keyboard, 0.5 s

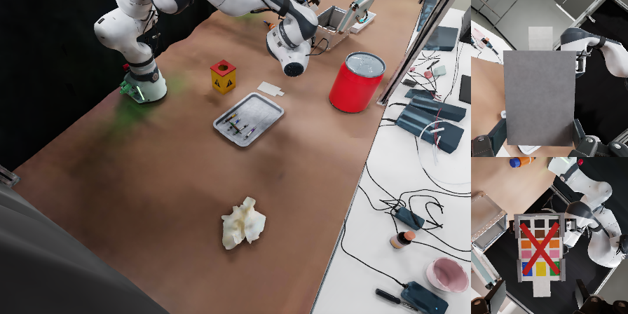R 296 566 1088, 26 0 97, -69 -71 18, 83. L 273 616 1175, -25 0 -97, -69 -70 18, 76. Camera 868, 0 83 56, 100 0 0

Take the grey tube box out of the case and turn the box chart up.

R> d14 f1 w50 i1 q1 l1 L> x40
